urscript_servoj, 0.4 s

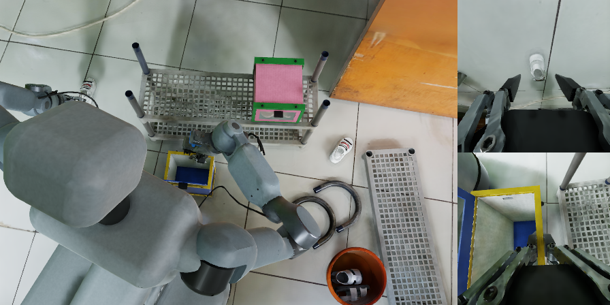R joints -32 63 -37 92 -14 -27 -63, 290 61 159, -17 44 -88, 93 36 0, 10. L joints 3 -13 104 -76 68 11 1, 305 610 93, 45 11 -88, -25 97 0, 70. Camera 1 -248 1521, 26 13 -96, 46 -89 0
servoj([-0.5643, 1.1054, -0.6473, 1.6065, -0.2477, -0.4648, -1.1053]) # right
rq_move(229) # right
servoj([0.0457, -0.2259, 1.8069, -1.3234, 1.1816, 0.1897, 0.0088]) # left
rq_move(79) # left

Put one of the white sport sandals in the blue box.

servoj([-0.5605, 1.1038, -0.6447, 1.6139, -0.2463, -0.4707, -1.1120]) # right
rq_move(255) # right
servoj([0.0627, -0.2534, 1.8057, -1.3026, 1.1324, 0.2006, 0.0176]) # left
rq_move(77) # left
